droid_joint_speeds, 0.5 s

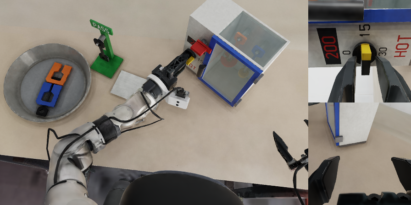R joints 29 -75 -12 -14 55 -10 20, 276 -243 110, 81 45 -38, 54 -82 20, 70. L joints -47 32 -56 20 39 8 16, 422 20 83, 83 -55 -2, 0 3 -100, 23. Camera 72 32 681, 34 7 -94, 19 -98 0

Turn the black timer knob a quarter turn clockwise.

[0.00, 0.00, 0.00, 0.00, 0.00, 0.00, 0.00, 0.13, 0.56, 0.74, 0.20, -1.22, 0.00, 0.30, -0.18, 0.31]
